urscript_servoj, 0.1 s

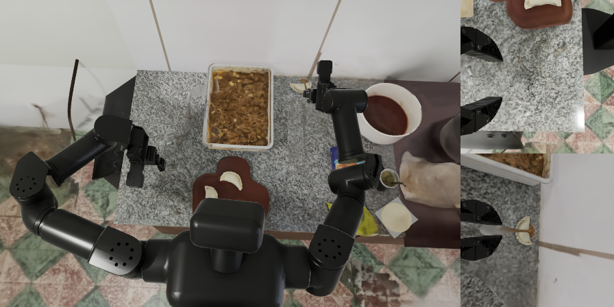R joints -65 -29 40 -52 -59 62 -12, 704 -311 148, 57 3 -82, 5 -100 -1, 17. L joints -91 70 -103 -107 -27 -51 -65, 352 301 147, 0 1 -100, 2 100 1, 61. Camera -40 -5 1356, 36 1 -93, 4 -100 1
servoj([-1.1371, -0.4988, 0.6956, -0.8999, -1.0278, 1.0779, -0.2134]) # right
rq_move(213) # right
servoj([-1.5876, 1.2277, -1.7983, -1.8648, -0.4693, -0.8886, -1.1329]) # left
rq_move(107) # left

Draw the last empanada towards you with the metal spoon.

servoj([-1.1393, -0.4985, 0.6948, -0.9007, -1.0239, 1.0722, -0.2126]) # right
rq_move(255) # right
rq_move(106) # left
